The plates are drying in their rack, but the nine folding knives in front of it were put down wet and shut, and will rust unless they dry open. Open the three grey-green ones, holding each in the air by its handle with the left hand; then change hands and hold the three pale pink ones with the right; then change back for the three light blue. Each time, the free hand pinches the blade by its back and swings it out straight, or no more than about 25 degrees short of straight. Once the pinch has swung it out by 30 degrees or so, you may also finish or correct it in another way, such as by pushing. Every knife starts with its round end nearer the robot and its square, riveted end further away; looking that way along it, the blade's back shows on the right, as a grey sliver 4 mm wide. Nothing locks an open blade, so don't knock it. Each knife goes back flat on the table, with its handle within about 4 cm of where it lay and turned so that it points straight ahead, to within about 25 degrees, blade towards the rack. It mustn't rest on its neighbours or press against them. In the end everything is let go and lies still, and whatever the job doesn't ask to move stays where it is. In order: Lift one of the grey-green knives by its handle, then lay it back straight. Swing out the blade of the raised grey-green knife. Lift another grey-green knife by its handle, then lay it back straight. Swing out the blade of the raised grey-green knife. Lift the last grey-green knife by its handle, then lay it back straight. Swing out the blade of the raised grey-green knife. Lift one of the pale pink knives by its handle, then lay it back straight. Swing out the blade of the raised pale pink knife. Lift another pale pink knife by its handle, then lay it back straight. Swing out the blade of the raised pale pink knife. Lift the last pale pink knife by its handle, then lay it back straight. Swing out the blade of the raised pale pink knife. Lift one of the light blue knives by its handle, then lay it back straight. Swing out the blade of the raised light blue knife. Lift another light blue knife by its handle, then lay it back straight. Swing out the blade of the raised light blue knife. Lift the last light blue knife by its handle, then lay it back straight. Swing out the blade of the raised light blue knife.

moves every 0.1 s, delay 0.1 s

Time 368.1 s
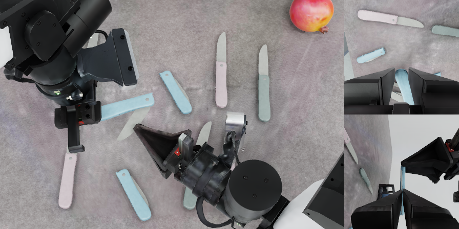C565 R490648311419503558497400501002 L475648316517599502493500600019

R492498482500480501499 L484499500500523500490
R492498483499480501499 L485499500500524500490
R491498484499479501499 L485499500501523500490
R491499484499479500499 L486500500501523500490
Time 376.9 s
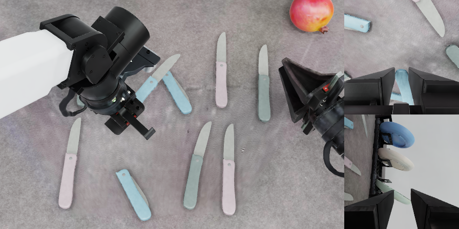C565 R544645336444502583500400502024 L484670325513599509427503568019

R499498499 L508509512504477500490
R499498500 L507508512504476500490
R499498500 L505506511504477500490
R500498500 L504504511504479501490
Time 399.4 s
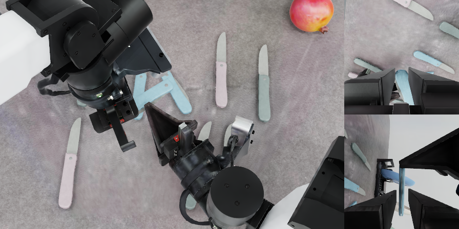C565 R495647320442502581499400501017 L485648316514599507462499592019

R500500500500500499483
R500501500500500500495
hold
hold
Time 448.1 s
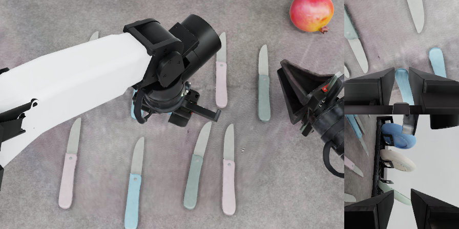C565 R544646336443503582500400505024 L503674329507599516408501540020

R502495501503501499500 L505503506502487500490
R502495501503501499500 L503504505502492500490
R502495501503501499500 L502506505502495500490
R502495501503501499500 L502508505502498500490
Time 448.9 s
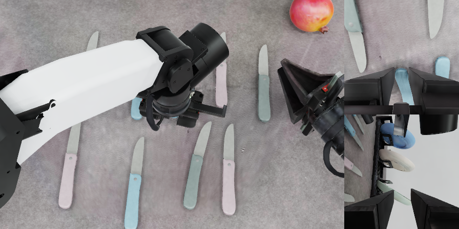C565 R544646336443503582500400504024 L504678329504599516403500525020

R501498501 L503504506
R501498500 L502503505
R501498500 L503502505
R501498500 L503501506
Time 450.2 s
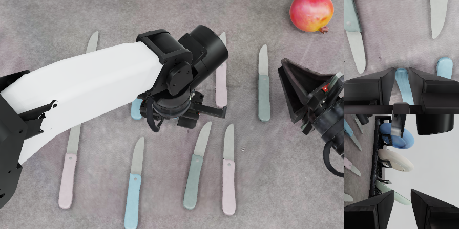C565 R544645336443502582500400502024 L504679330505598517403501525020

L501500504
L501500504
L501500504
L501500504
L501501503
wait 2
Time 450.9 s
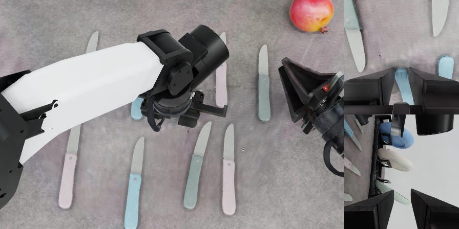C565 R544645336443502582500400502024 L505679330505598518403500525020

hold
L500500501500500500517
L500500500500500500517
L500500500500500500513
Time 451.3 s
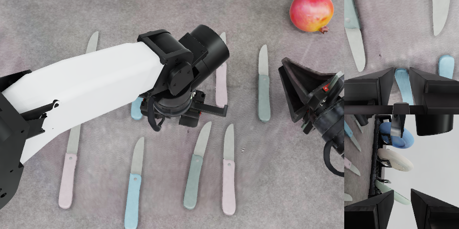C565 R544645336443502582500400502024 L505679331505598519403500525028

hold
hold
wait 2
L499493500
L500487500
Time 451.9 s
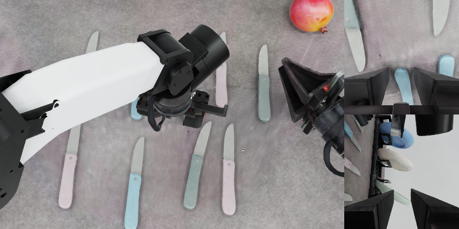C565 R544645336443502582500400502024 L505679331505598519403500525035

L498482499501499500500
L496480498502498500500
L485475495504497500500
L476471491505496499500
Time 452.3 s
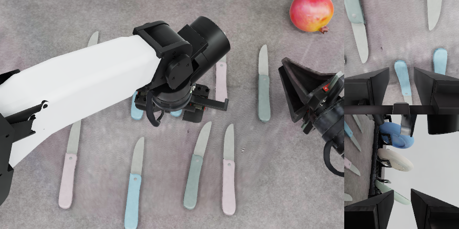C565 R544645336443502582500400502024 L504673331505598521403500524035

L471472491505496499500
L469477492504496499500
L467482492504496499500
L480488495503498499500
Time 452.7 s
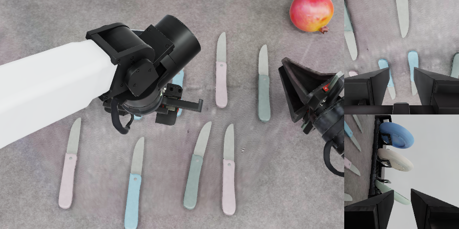C565 R544645336443502582500400502024 L492664326504597526402499520035

L481489496503498499500
L474490492503498499500
L466486491504497499500
L479489496504499499500
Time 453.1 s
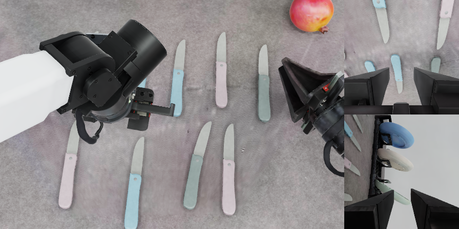C565 R544645336443502582500400502024 L482661323504596529401499517035

L479491495504499499500
L473492492504498499500
L466488491504497499500
L479491496503499499500
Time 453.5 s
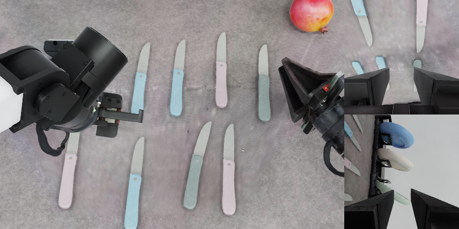C565 R544645336443502582500400502024 L472657320504594533401499514035

L479493495503499499500
L472493491503499499500
L466490490504498499500
L480493494503499499500
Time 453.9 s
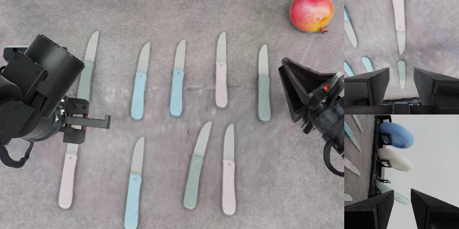C565 R544645336443502582500400502024 L461655317503593537401499511035

L479495493503499499500
L471494490503499499500
L466491489504498499500
L480495492
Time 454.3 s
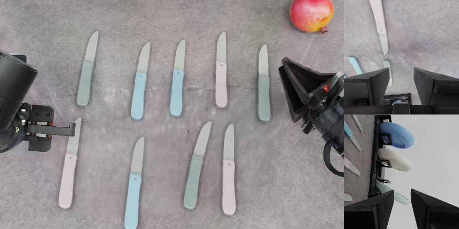C565 R544645336443502582500400502024 L450653314502591541400499508035

L482496492502500499500
L479496492503499498500
L478494492504499499500
L487496494
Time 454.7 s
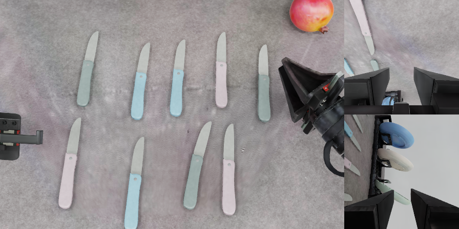C565 R544645336443502582500400502024 L441651311501590544400498505035

L490497495502500499500
L490496495
L491497495502500498500
L493497496
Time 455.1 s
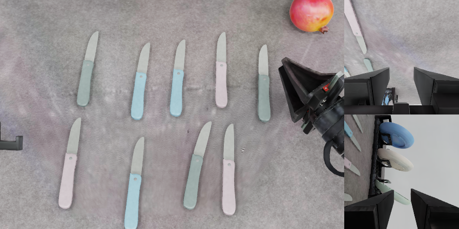C565 R544645336443502582500400502024 L435650309500588547400498504035

L495498497502500499500
L496497498
L495497498502499499500
L494497497
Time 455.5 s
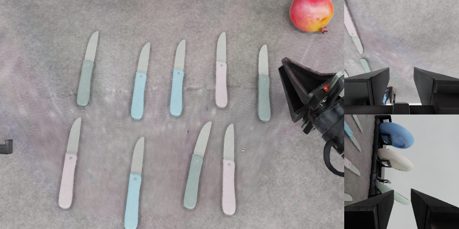C565 R544645336443502582500400502024 L433650308500588548400498503035

L497498498
L500498498
L500498499502501498500
L501498499
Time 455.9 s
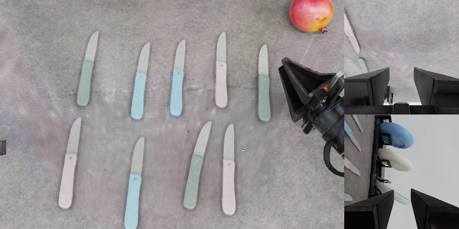C565 R544645336443502582500400502024 L431650308499587549400498502035

L502498500
L503497501
L503497501
L503497501
L503497501
L503497501
L503497501
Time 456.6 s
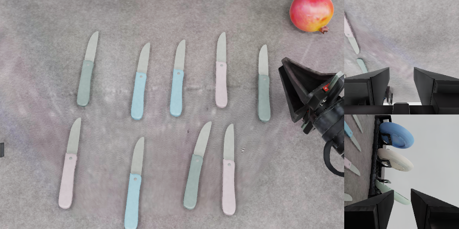C565 R544645336443502582500400502024 L431650307499587549400498502035

L502497501
hold
hold
hold
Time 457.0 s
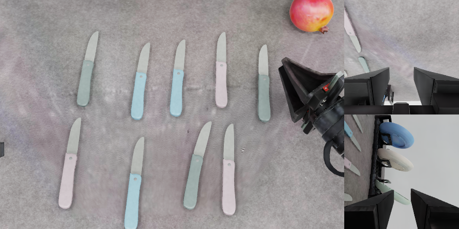C565 R544645336443502582500400502024 L431649307501587550400499502035

hold
hold
hold
hold
